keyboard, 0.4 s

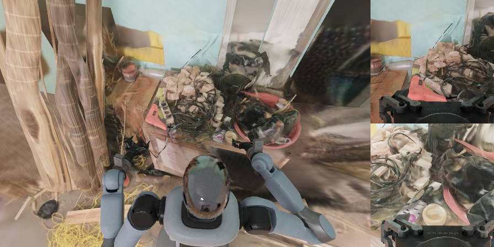R 333 1112 626, -10 60 79, 99 9 6, 103. L -253 1064 602, 30 27 91, 95 -2 -31, 103. Camera 1273, 0 83 55, 100 0 0

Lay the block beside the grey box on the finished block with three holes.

R> a31 f24 w27 k10 e3 l1
